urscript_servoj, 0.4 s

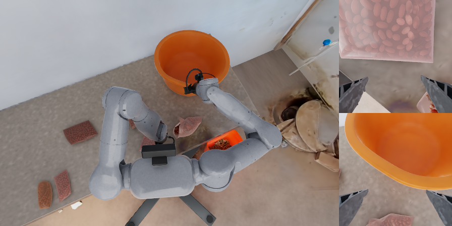R joints -36 -27 45 -122 145 48 -81, 445 -192 297, 52 10 -85, 15 -99 -2, 82. L joints -30 -104 61 -120 83 -12 -2, 213 -4 63, -3 -10 -99, 94 -34 0, 79. Camera -36 -33 1209, 35 -1 -94, -7 -100 -1
servoj([-0.6251, -0.4707, 0.7882, -2.1342, 2.5376, 0.8430, -1.4056]) # right
rq_move(1) # right
servoj([-0.5264, -1.8079, 1.0644, -2.1010, 1.4555, -0.2160, -0.0279]) # left
rq_move(12) # left

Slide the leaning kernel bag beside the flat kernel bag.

servoj([-0.4879, -1.8175, 1.0751, -2.0822, 1.4916, -0.2162, -0.0359]) # left
rq_move(10) # left
